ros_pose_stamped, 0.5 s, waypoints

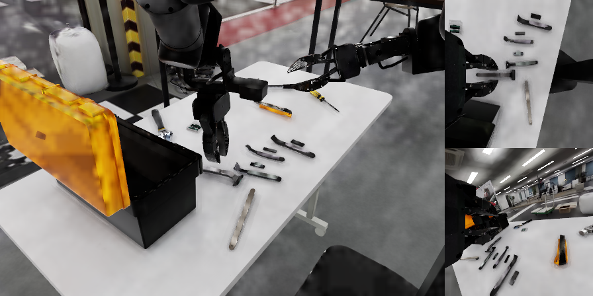R 323 -90 201, 77 53 -36, -45 5 -89, 33. L 382 152 69, -10 -2 -99, -22 98 0, 27. Camera -36 663 544, 51 -65 -57, -79 -62 0
right_pose: {position: {x: 0.3226, y: -0.0902, z: 0.2007}, orientation: {x: -0.664, y: 0.490, z: -0.184, w: 0.533}}
right_gripper: {position: 0.0329}
left_pose: {position: {x: 0.3816, y: 0.1519, z: 0.0687}, orientation: {x: 0.109, y: -0.993, z: 0.004, w: 0.053}}
left_gripper: {position: 0.0274}

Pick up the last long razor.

right_pose: {position: {x: 0.3226, y: -0.0904, z: 0.2009}, orientation: {x: -0.664, y: 0.490, z: -0.185, w: 0.534}}
right_gripper: {position: 0.0339}
left_pose: {position: {x: 0.3747, y: 0.1509, z: 0.0222}, orientation: {x: 0.108, y: -0.993, z: 0.002, w: 0.054}}
left_gripper: {position: 0.0281}
